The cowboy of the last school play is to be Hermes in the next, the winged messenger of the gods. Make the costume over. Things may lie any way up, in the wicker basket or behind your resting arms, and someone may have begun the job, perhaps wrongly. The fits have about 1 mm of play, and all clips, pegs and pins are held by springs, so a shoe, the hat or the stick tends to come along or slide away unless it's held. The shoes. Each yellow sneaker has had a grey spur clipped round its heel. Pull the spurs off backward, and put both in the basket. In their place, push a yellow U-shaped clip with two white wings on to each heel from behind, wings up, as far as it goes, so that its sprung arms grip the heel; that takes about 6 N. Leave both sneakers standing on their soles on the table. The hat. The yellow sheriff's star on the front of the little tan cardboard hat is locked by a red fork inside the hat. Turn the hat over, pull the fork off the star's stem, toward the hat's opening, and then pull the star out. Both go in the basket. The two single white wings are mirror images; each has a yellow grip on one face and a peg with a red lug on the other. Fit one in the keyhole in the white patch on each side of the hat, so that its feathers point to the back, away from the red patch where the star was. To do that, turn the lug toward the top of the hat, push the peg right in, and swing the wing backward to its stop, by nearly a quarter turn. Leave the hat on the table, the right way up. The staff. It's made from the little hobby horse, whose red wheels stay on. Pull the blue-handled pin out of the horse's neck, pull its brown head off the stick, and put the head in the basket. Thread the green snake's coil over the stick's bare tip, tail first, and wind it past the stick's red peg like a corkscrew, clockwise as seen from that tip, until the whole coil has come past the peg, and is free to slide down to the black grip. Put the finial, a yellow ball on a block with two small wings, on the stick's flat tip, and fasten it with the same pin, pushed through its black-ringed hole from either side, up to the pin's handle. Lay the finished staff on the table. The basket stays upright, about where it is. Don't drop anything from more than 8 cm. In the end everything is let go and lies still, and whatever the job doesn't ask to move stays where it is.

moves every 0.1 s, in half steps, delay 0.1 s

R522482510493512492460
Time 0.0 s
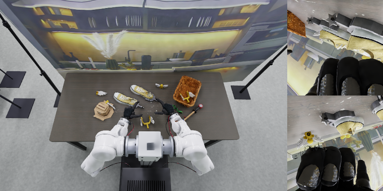C562 R539810385410541515491516402091e600769270 L496815380589541521479495598090e428770270

R544464520485522486460
R552448525485526483461
R552446525484526481480
R551448523484526481494
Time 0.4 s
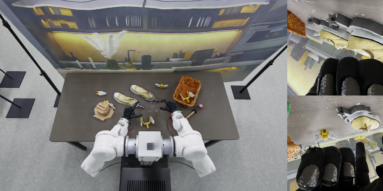C562 R547804389418553523477506403032e601768269 L496815380589541521479495598090e428770270

R550446526485526483500
R549450529485526483500
R550454531487524482500
R549464529487524482500
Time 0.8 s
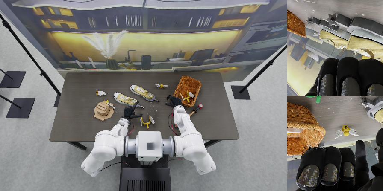C562 R558796394432567530458498409027e603768272 L496815380589541521479495598090e428770270

R549474529484526481500
R547484528484526481500
R548490530485524483500
R547504528484524484500
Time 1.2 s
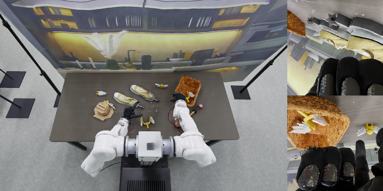C562 R569792399448579533441495419027e605769284 L496815380589541521479495598090e428770270

R550512531483526482500
R548524530483526482500
R549530529483526480500e461516553
R548540527483526482500e447522548
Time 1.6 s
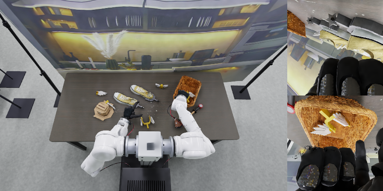C562 R581795405466589531426495433027e605768296 L496815380589541521479495598090e428770270

R543548526482526485500
R532530518489516490500
R525526515490514492500
R532530516488516488500e452512528
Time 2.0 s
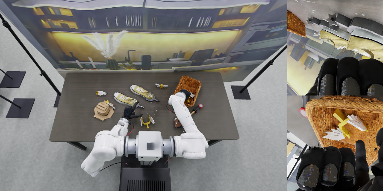C562 R589803409479594526416496445027e597771305 L496815380589541521479495598090e428770270

R529530518488516488500e445514528
R514522508494510497500
R516514507494508497500
R519514509494510494500
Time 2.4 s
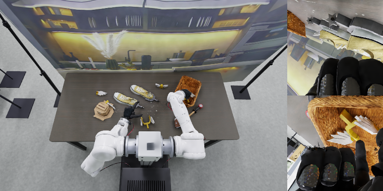C562 R593807412487597522412499453027e590772309 L496815380589541521479495598090e428770270

R518514510494508494500e463506517
R511514507495506496500e461508509
R509514504496508498500
R512510505496506498500
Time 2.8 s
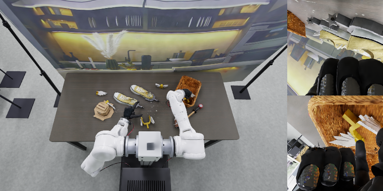C562 R596810413492598519409501458027e585773312 L496815380589541521479495598090e428770270

R510510506496506498500
R512510505496506498500e477500511
R507508505e474504506
R503504501
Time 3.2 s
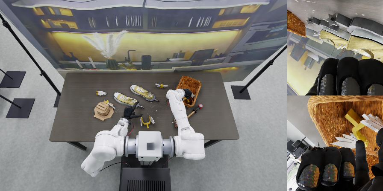C562 R598812414494598517408501461027e582773314 L496815380589541521479495598090e428770270

hold
hold
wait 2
R497518502502502499500
R494534506
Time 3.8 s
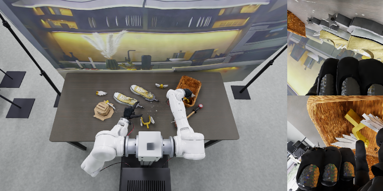C562 R599812415495598517408502462027e581773315 L496815380589541521479495598090e428770270

R494532501502500499500
R497524502
R497524502e477504500
R497524502e472504500
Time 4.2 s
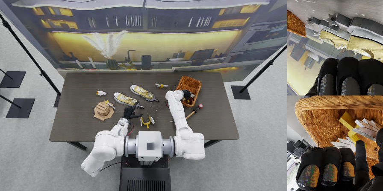C562 R598818416495598519407503462027e579773314 L496815380589541521479495598090e428770270

R498520501
R503516501
R499514503
R495506507500500500483
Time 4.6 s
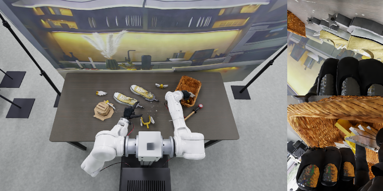C562 R598821416495598518407503462027e575774315 L496815380589541521479495598090e428770270

R495500512500500500483e478498510
R497496511501500502495e477498509
R498500504499502503491
R501500502500502500490
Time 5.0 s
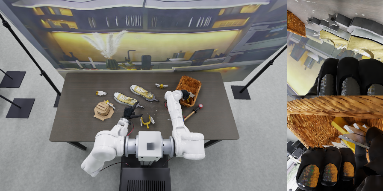C562 R597822417495598518408502462008e572773316 L496815380589541521479495598090e428770270

hold
hold
hold
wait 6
R492466507
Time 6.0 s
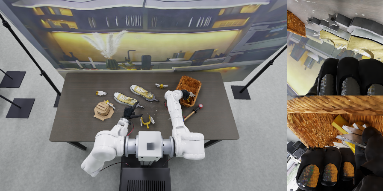C562 R597822418495598519407503463005e572773316 L496815380589541521479495598090e428770270

R487434513
R494402506
R506390490503496498499
R520392467505496497499
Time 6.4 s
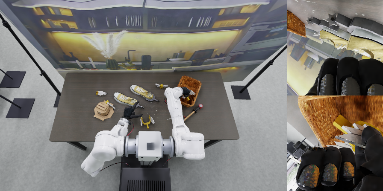C562 R595809417494598517407501462004e573773317 L496815380589541521479495598090e428770270

R527398452503496498499
R534428443503496498500e500516453
R537452441505496497500e489518446
R531472435
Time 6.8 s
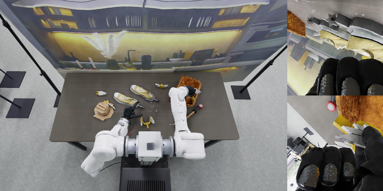C562 R600792408495598518409503459004e576775311 L496815380589541521479495598090e428770270

R523478461
R525484460502498499500
R529488443501494497500e490512443
R540488430502496496500e485512430
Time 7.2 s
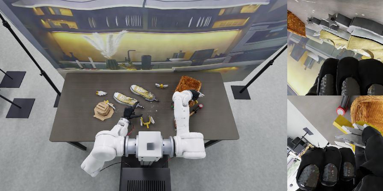C562 R604789398494598518410502456004e576777302 L496815380589541521479495598090e428770270

R525494455
R527496454501498497500
R529498443
R540498430501496497500e500500426
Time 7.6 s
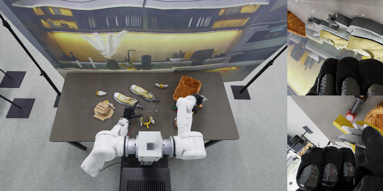C562 R609789388494598519411503454004e575779291 L496815380589541521479495598090e428770270

R526496457e491500452
R525504455
R529510446503498498500
R537516429501496497500
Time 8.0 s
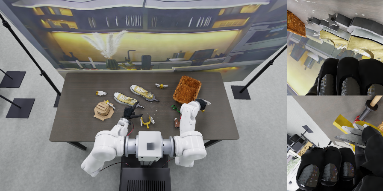C562 R614790378493598520412504452004e575778280 L496815380589541521479495598090e428770270

R525508453
R525520460
R524534458502496496500
R529548443
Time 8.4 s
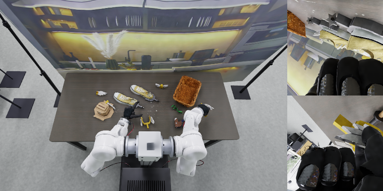C562 R619794369493598520414505450004e575775267 L496815380589541521479495598090e428770270

R519528461
R514534473
R514548480501498497500
R514558473
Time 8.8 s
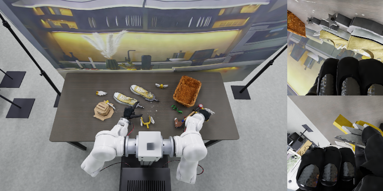C562 R622802362494598521414506449004e573772258 L496815380589541521479495598090e428770270

R512544477
R508534486
R507530491
R504524495
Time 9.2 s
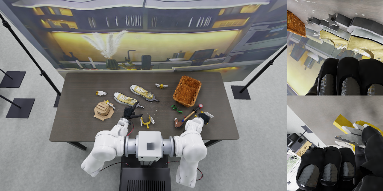C562 R624811358494598520414506448004e572770254 L496815380589541521479495598090e428770270

R502520496500498500500
R502516499
R503514498
R503510498
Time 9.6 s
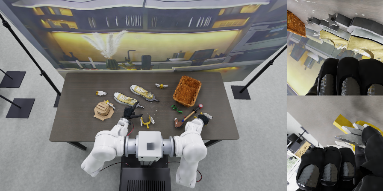C562 R624816358494598520415505448004e571770253 L496815380589541521479495598090e428770270

R503510498
R503512498
R502506499
hold
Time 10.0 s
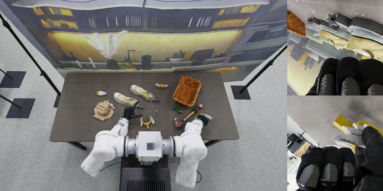C562 R624818357494598520415505448004e571770253 L496815380589541521479495598090e428770270

hold
hold
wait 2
R500514500500500493500 L503492528497500511460
R500530500500500488500 L506486557492502521460
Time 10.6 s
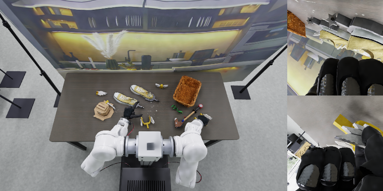C562 R625818357495598520415507448004e571770253 L496815381588542521479495598078e428770271

R494536497498500492500 L508474560495502519460
R496524498 L509474562497502518463
R498514501 L509480567494504522478
R499510503 L508478560495502519500
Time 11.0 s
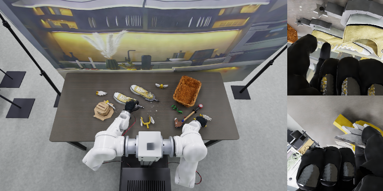C562 R624824357500598520415511448004e570770253 L497813392581557516481498598012e428772280

R499506503500500500522 L509484562495502519500
R499502503500500500522 L512492567493504523500
R501500502500500500513 L508490560495502519500
L508498560495502519500
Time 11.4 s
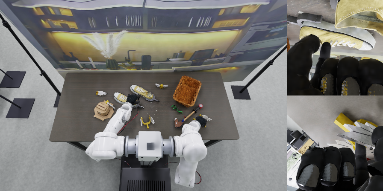C562 R624825357500598520415511448019e570770253 L498810405572569512483501599009e430774293

L509510567494502525500
L508504560496502521500
R498470497 L508508558495502519500
R495440491 L507520563492502521500
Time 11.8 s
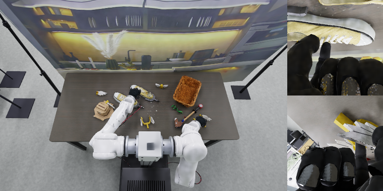C562 R624824357500598519415510448020e570770253 L499812416560579508484503599009e435773307

R496434493 L509516559493502520500
R477450509499494498510 L507516556493502520500
R457460525497492499510 L507520556493502520500
R443462538497490499505 L508520560493502520500
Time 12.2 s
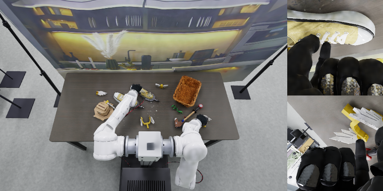C562 R621813357500598518416510446026e570769252 L501816428548588502485506599009e441769320

R462474529500492500500 L506512538496502514500
R462476529500492500500 L502502515
R454474532497492499500
R442466543498490501500
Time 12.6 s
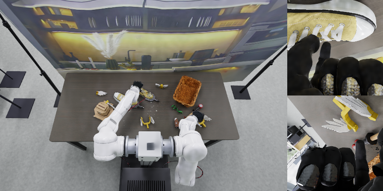C562 R613808363500599516419510442028e570771255 L501818434542591500485507599009e446766328

R459476529498494501500
R460476530500492500500
R450476534497490499500
R439472543497490499500
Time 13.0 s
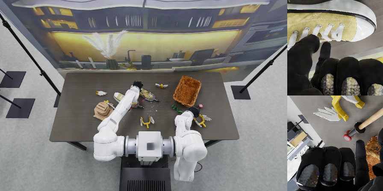C562 R604803369499599514423509437028e569774261 L501818434541591500485507599009e446766328

R458480532500494500500
R456488533498492501500
R449492535495490499500
R436488545497488499500
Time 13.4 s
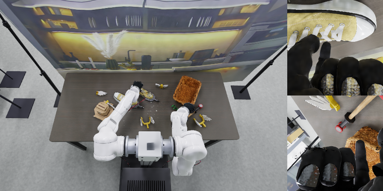C562 R594799376500599512426508433028e568776268 L501818434541591500485507599009e446766328

R455492531498492501500
R455500531497492499500
R449506535496492498500
R435508543496490500500
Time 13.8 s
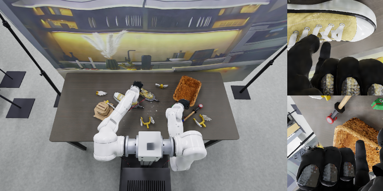C562 R585799383500599510430507429028e566778276 L501818434541591500485507599009e446766328

R456504528497492502500
R457510530497492499500
R450522534496492498500
R437526539496490500500
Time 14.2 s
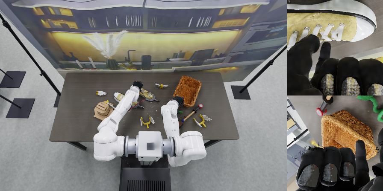C562 R575801390500600508434506425028e563779282 L501818434541591500485507599009e446766328

R460516526497492499500
R462520527497494499500
R455530534497492499500
R443536538497490499500
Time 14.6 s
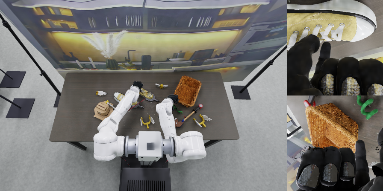C562 R566805396500600505439504421028e560778288 L501818434541591500485507599009e446766328

R463524524497494499500
R463524524497494499500
R456530533497492499500
R449536535495492499500
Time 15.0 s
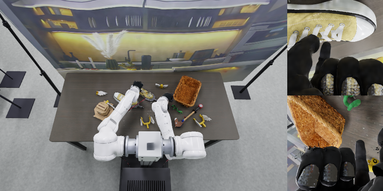C562 R557811402500600504443503418028e557778294 L501818434541591500485507599009e446766328

R463526524497494499500
R468520521499494498500e502496527
R472522519497496499500e505496527
R473518518497496499500
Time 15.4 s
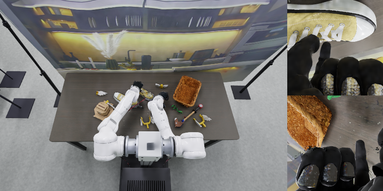C562 R550816407501600502446502416028e556777300 L501818434541591500485507599009e446766328

R479514515498496501500
R481512511
R486510508500498500500
R486508508
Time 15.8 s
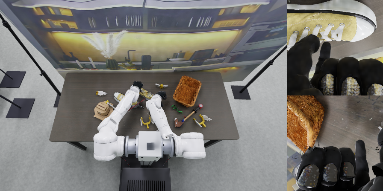C562 R546819410501600501448501415028e555776303 L501818434541591500485507599009e446766328

R486508508499498498500e507498517
R486508508e510498517
R491506508499496498500
R493504504
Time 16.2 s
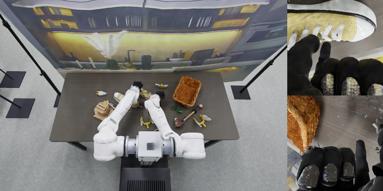C562 R543821411501600500449501414029e556776306 L501818434541591500485507599009e446766328

R498502504
hold
hold
hold
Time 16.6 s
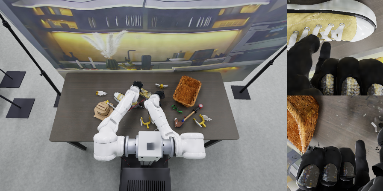C562 R543821412502600500450501413029e556775307 L501818434541591500485507599009e446766328

hold
R500522500 L501512502
R502538499 L501522502
R502534496 L502518499
R503528498 L502512499
R502528499 L503512498
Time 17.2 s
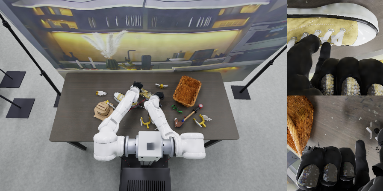C562 R543827412502600500450501413029e556775307 L501821435541591500485507599009e447766328

R502526499 L503512498
R502518499 L501510497
R502514499 L500510496
R500514500 L500516493
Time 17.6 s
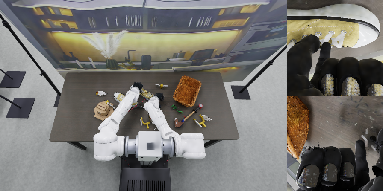C562 R543831412502600500450501413029e556775307 L501822435541591501485506599009e448766328

R500510500e511500507 L500516493
R495504503498500501484e509498511 L500514493
R492498507500500500484 L500514493
R491498505500500500495 L500514493
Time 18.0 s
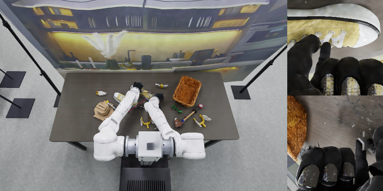C562 R543833412501600500450501413018e557775308 L502823435542591501485505599009e448766328

R494500501500500500488 L498512492
R498500501500500500487 L498512492
L499514491
L499514491
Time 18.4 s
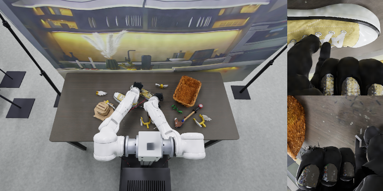C562 R542833413501600500450500413008e556775309 L502823435542591501485505599009e448766328

L498512492
L499512491
L499514491
L498514492
L498514492
L499514491
L499514491
L498514492
L498514492
L499514491
L499514491
L498514492
L498514492
L498514489
L497516488
R510500494 L498516489
R522498487 L498516489
R521500488 L497516490
R524504486 L497516490
R526504485 L498516489
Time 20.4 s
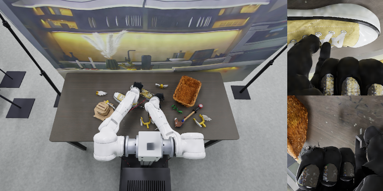C562 R543831412501600501451501413008e558776307 L502823435542591502485505599009e448767327

R528506484 L498516489
R521506488 L497516490
R517504490 L497516490
R517504490 L497516490
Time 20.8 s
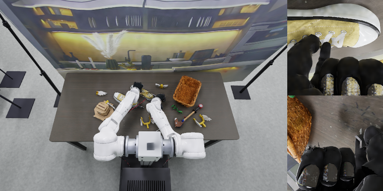C562 R547832410501600501451501413008e560777305 L502823435542591502485505599009e448767327

R519504489 L497516490
R521504488 L498516489
R517502490 L498516489
R510502494 L497516490
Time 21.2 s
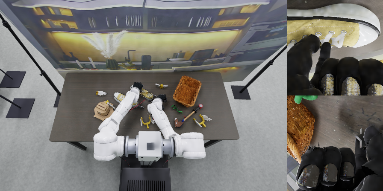C562 R549832408501600500451501413007e561777303 L502823435542591502485505599009e448767327

R505502497 L497516490
R505504497 L497516490
R505504497 L497516490
R505504497 L498516489
R502502496 L498516489
L497516490
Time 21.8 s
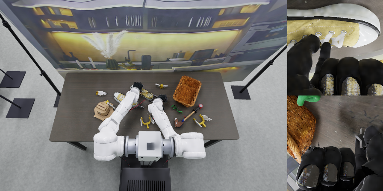C562 R550832408501600500450501413007e562777302 L502823435542591502485505599009e448767327

L497516490
L497516490
L497516490
R513474495 L498516489
R526448489 L498516489
R526440494 L497516490
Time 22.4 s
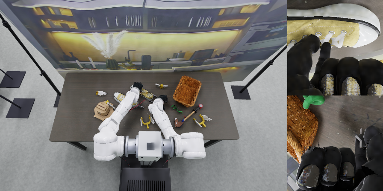C562 R552829406501600499450500413007e563777302 L502823435542591502485505599009e448767327

R525440504501500497496 L497516490
R528436512 L497516490
R532426518501498495496 L497516490
R520452514 L497516490
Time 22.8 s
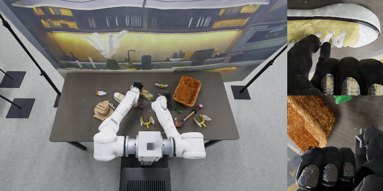C562 R558817406503600497451499413007e566778301 L502823435542591502485505599009e447767327

R535446521501498495496 L497478476497508499500
R558428528497498490496 L497440463500516500500
R569422538499498491496 L499442459506520499518
R560440535500498493496 L503466459508524498518
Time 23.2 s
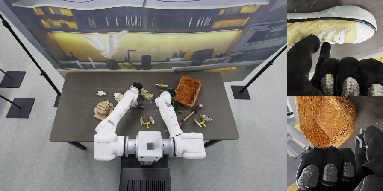C562 R567806410509600495453500412007e570777306 L501816430541591498493505600013e442767325

R558454528499498491496 L499490452506524499509
R535468521500500493496 L499494470504514500500
R538472522500500493496 L500494468504516500500
R549470524498498492496 L502488460506522499500
